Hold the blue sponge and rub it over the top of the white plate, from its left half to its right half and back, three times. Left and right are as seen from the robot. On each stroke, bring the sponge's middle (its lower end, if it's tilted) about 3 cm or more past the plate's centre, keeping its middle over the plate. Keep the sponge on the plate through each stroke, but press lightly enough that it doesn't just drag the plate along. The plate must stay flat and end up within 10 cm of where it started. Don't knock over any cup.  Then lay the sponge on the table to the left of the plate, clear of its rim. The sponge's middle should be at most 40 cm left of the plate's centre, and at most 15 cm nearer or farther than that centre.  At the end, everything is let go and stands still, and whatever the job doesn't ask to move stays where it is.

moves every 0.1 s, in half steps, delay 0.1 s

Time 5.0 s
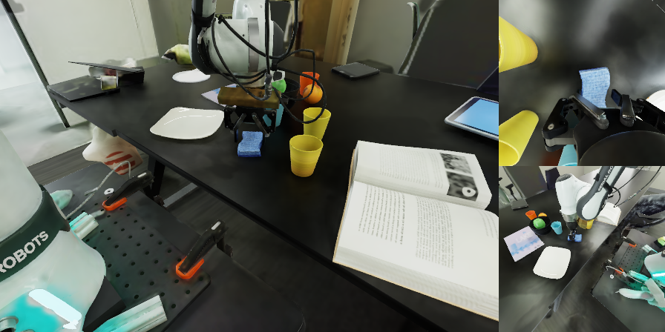C536 R501598410499600500401499517067e493452327

R504498500500500498460
R502496498500500498460
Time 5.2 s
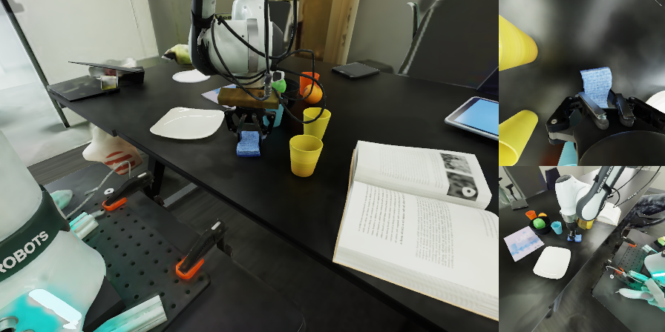C536 R501598411500600500401500517048e493452328

R504496496500500498460
R502496496500500500460
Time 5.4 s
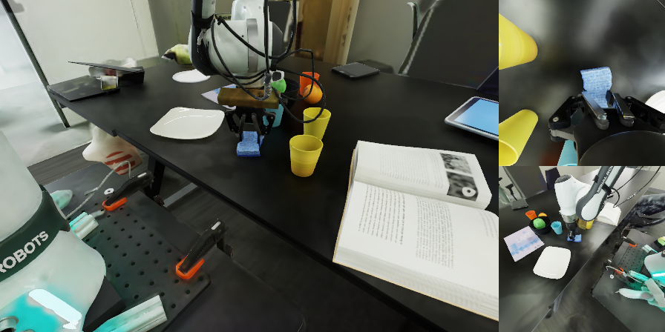C536 R501598411500600500401500517048e493452328

R502496496500500500460
R500496496
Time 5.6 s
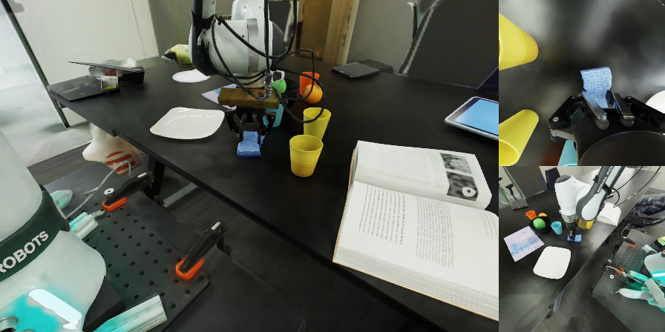C536 R502598411500600500401500517048e492452328

R498496496
R498498496
R496498496
R496482496500502500490
R496464496500504500490
R472446510500514500490
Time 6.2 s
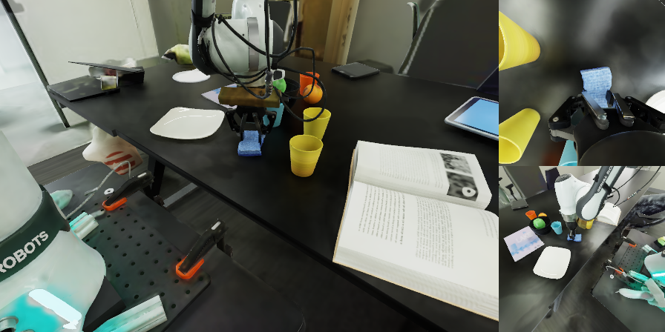C536 R502597411501600500401501517048e492451328

R446434526498522502490
R422446536498524502490
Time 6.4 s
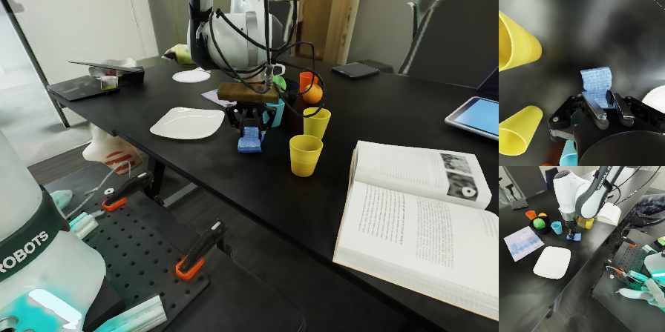C536 R500593413501600502402501522048e490449328

R410464540496524502490
R412484536494522502490
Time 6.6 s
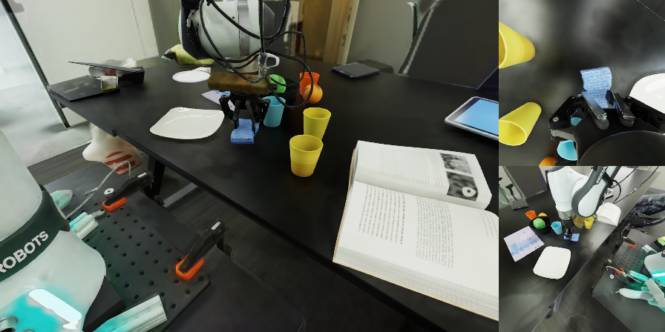C536 R495589417501600502404501527048e487447329

R412494536494522502490
R416498540494522504490
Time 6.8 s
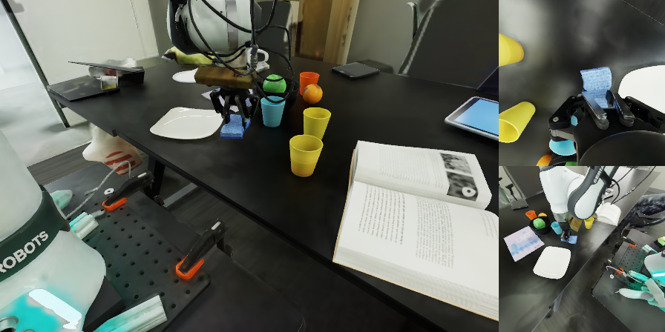C536 R487589420501600502405500532047e485446332

R426500542494522502490
R428500548496522502490
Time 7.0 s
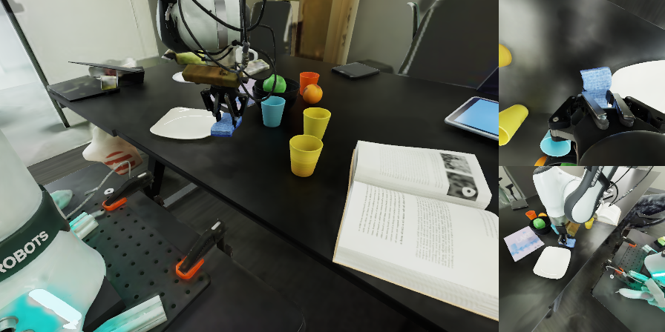C536 R481588423501600502407500537047e483446334

R426500552496524502490
R428504552496522502490
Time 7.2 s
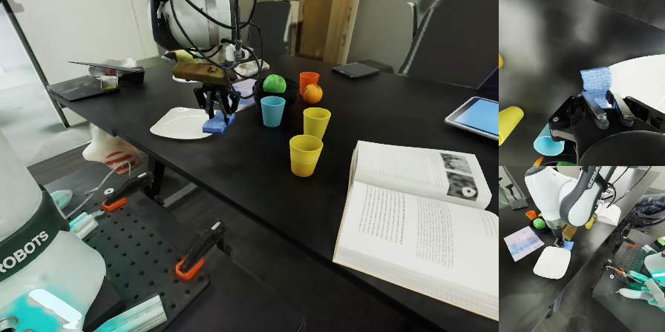C536 R475587426501600502409500541047e480446337

R428508554494522502490
R426512556494524504490
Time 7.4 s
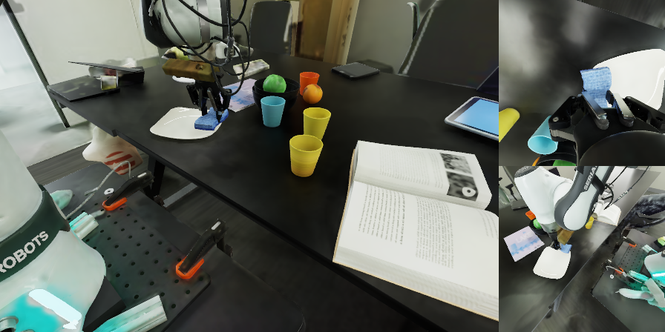C536 R470587430502600502411501546047e478446339

R428514556494522504490
R426518556494524504490
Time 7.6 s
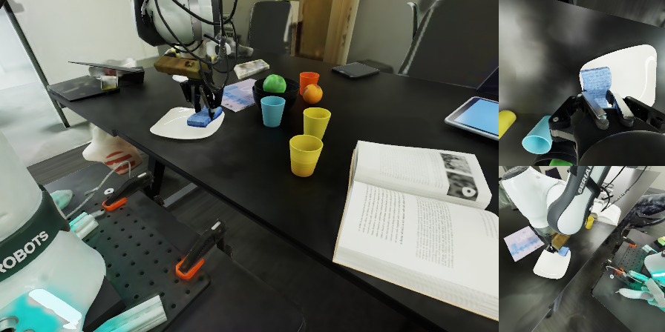C536 R464586434502600502414501550047e475447342

R426520556494524504490
R428520554494522504490
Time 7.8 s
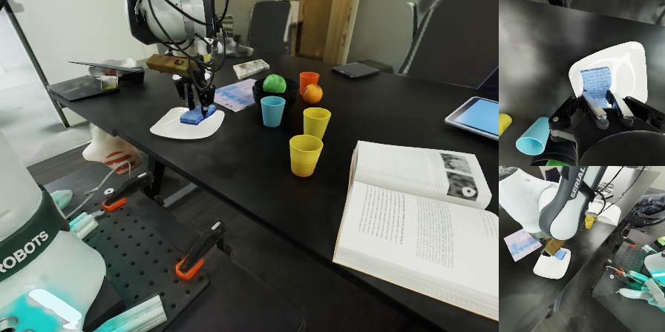C536 R458586437502600502416500555047e473448345

R448520542494516504490
R458524536494516504490
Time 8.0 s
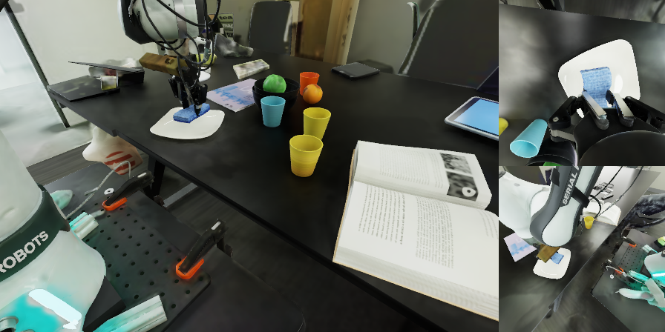C536 R453587441502600502418500558047e471450348

R466528530494516504490
R470530528494516504490
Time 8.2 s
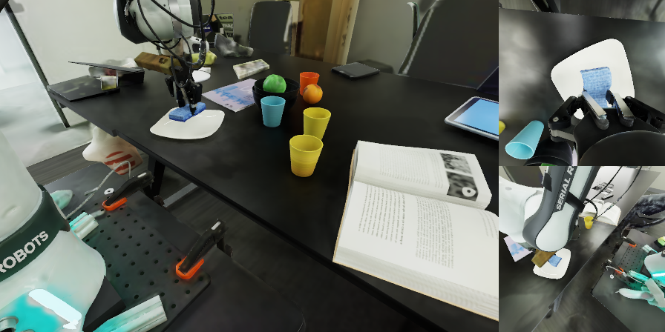C536 R451587443502600502420500560047e470451350

R470530524494516504490
R472528522494514504490
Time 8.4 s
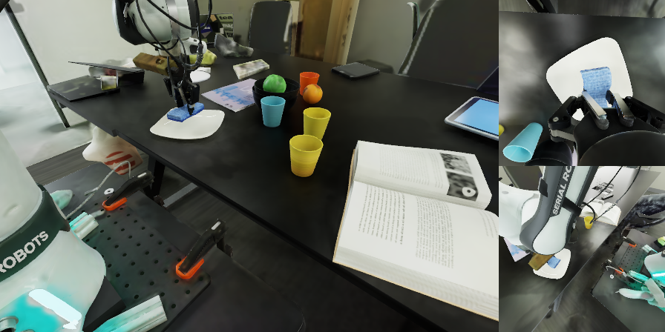C536 R448588444502600502422500563047e469452351

R480524516494510504490
R484524514494508504490
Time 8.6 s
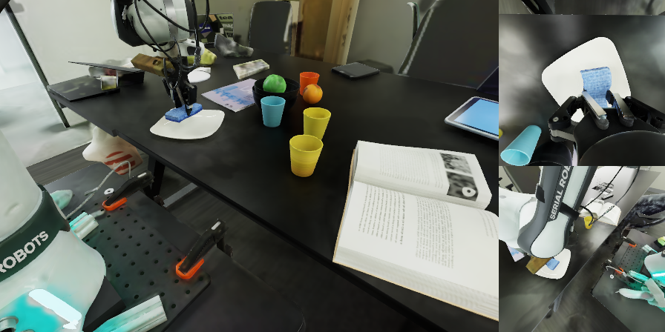C536 R447589445502600503424500565047e468453352

R486524512494508504490
R484526512492508504490
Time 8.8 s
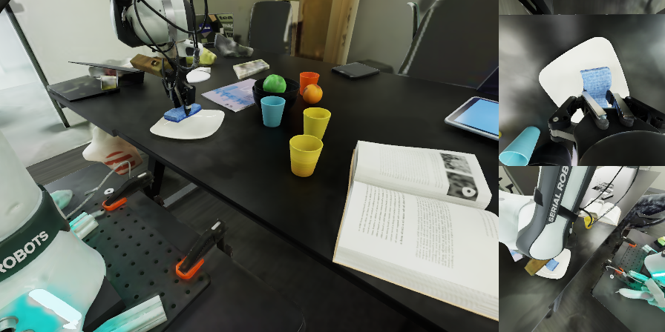C536 R446590446502600503424500565047e468454353

R482528512492508504490
R482528512494506504490
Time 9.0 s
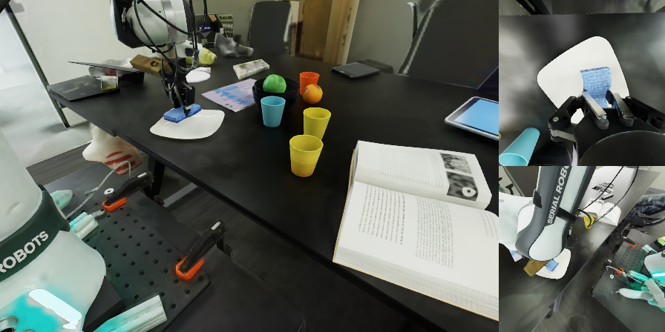C536 R445590446501600502425500566047e468455354

R486524510494506504490
R490522508494504504490
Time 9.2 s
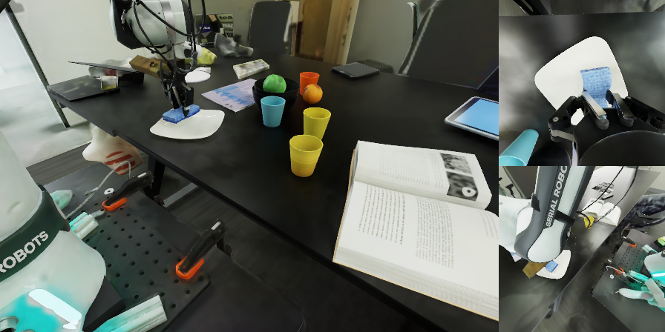C536 R444591447501600502426500567047e467455354

R494518506494504502490
R496518504494504502490
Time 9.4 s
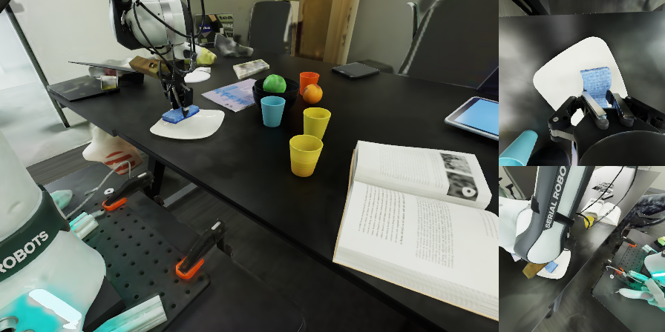C536 R444591447501600502426499567047e467456355

R496516504494504502490
R496516504494502502490
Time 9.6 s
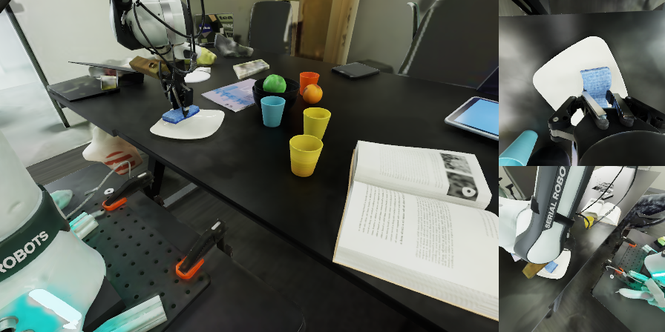C536 R444592447501600502426500567047e467456355

R494514504494502504490
R496512504
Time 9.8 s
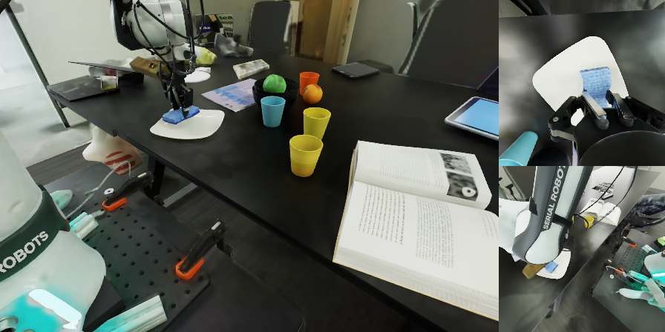C536 R444593447501600500427500568047e467457356

R498506502
hold
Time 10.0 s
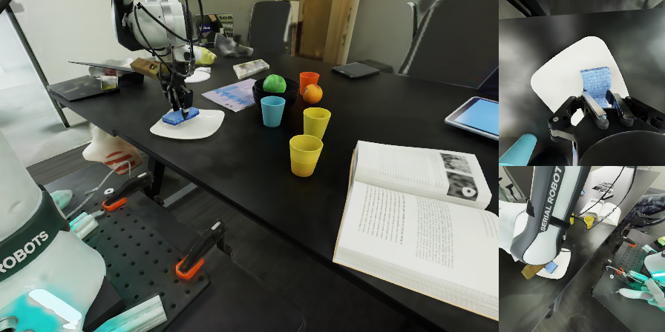C536 R444594448500600499427501569047e467458356

hold
R500496498
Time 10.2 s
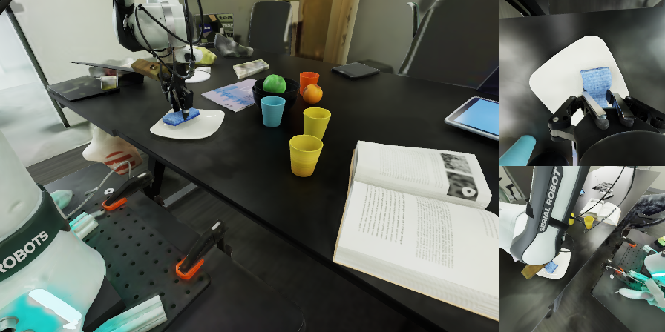C536 R444594448500600499427500569047e468459357

R500496498
R500496498
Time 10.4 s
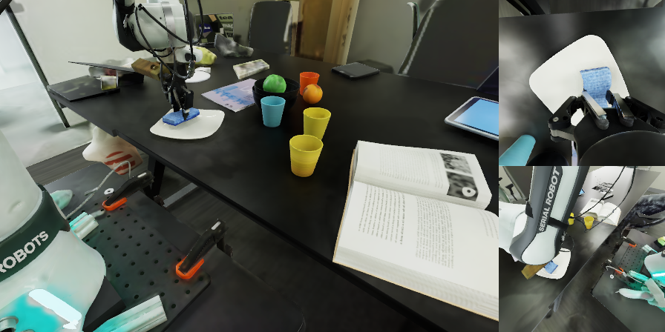C536 R444594448500600499427500568047e468459357

R500496498
R500496498
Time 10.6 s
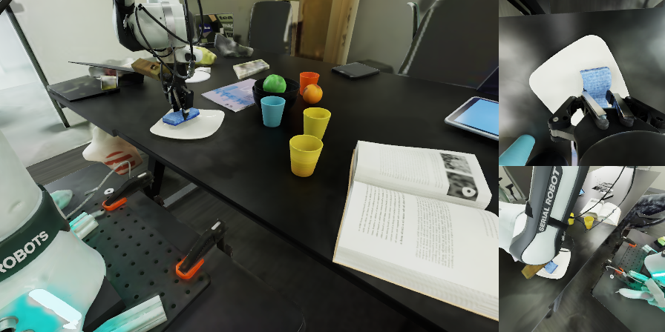C536 R444594448500600499427500568048e468459357

R500496498
R500496498
R500496498
R492510508
R484524518
R484524518
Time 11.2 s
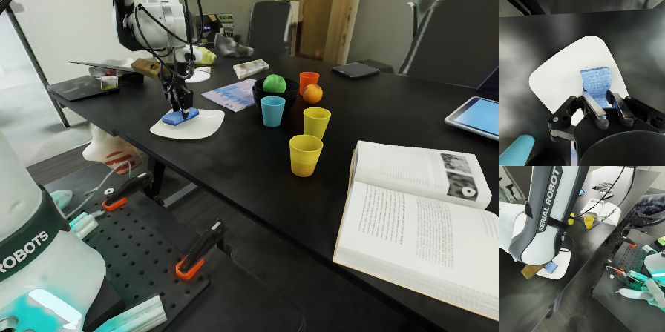C536 R443594448500600499426500568048e467459357

R486524516
R494520512
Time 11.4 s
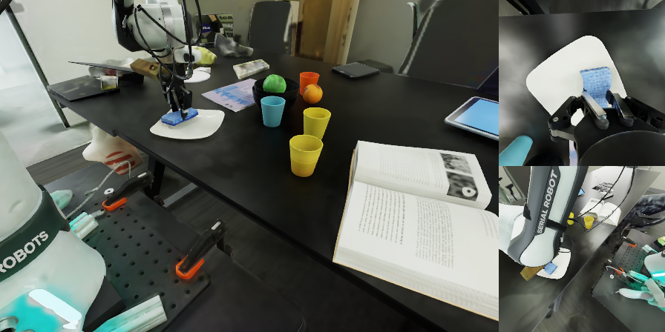C536 R442595449499600499426500567048e467460358

R500516510
R504512508
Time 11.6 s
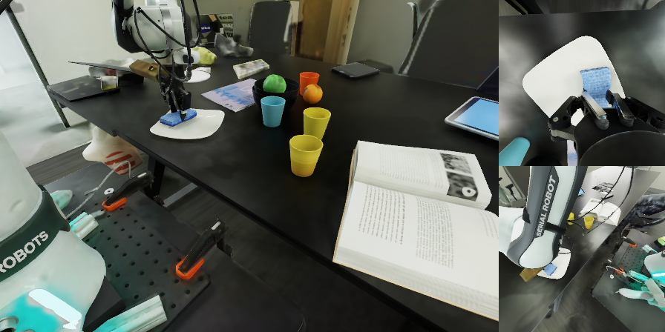C536 R441596450499600499426500567048e467461358

R504508506
R502504504
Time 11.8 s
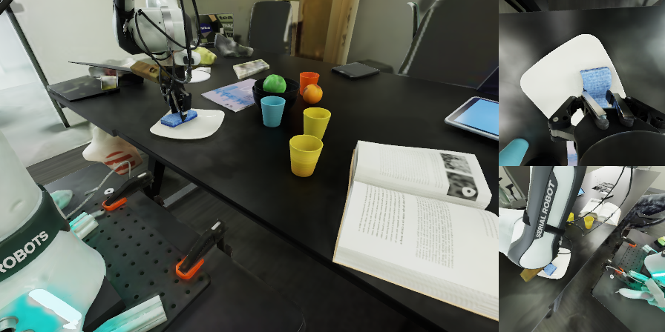C536 R441597450499600499426500568048e467462359

hold
hold
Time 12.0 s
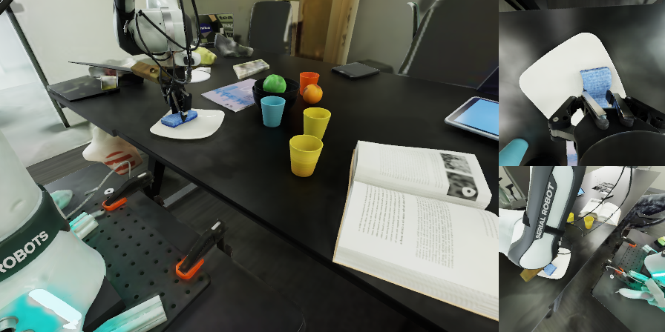C536 R441597450499600499426500568047e467462359

R512494480
R520488460
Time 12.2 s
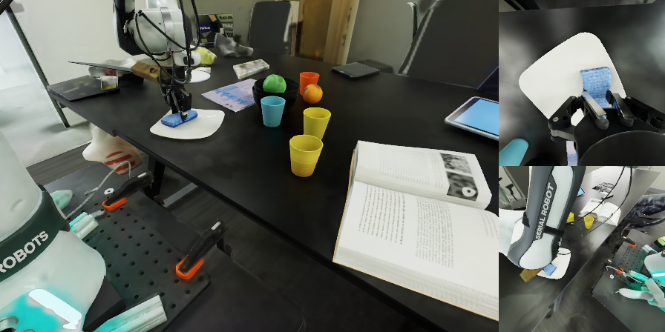C536 R441597450499600499427500568047e467462359

R542488438
R560488420
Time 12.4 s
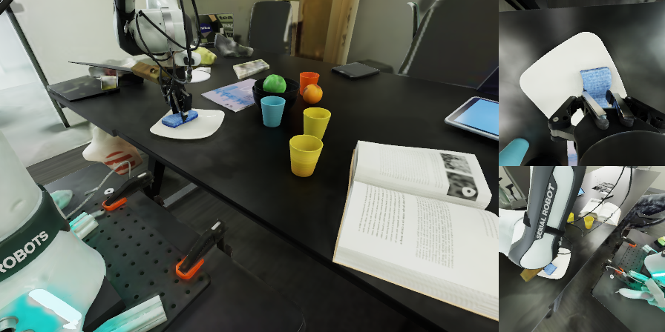C536 R443597449500600499427501568047e467461358

R572488408
R558488420
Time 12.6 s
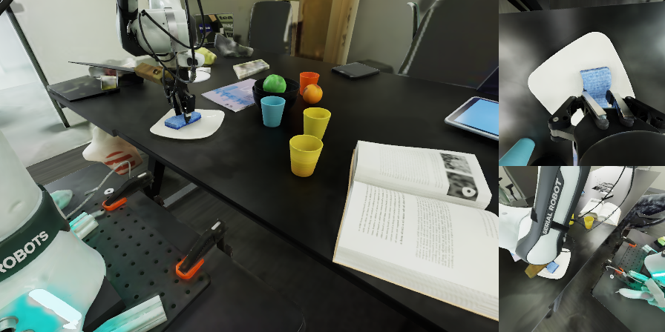C536 R448597445500600498428501569047e470459356

R560486424
R564486426
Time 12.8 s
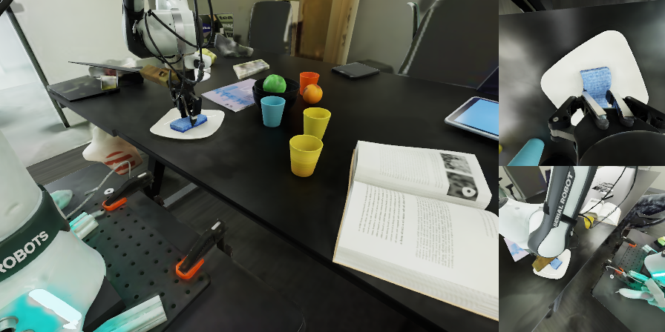C536 R453597441500600498428501570047e472457353

R548486440504494500490
R528492468504494500490
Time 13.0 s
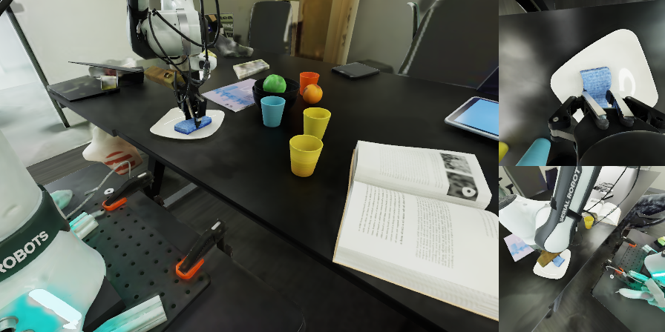C536 R457597438500600498428501570047e474456351

R508500492504494500490
R476504522502494502490
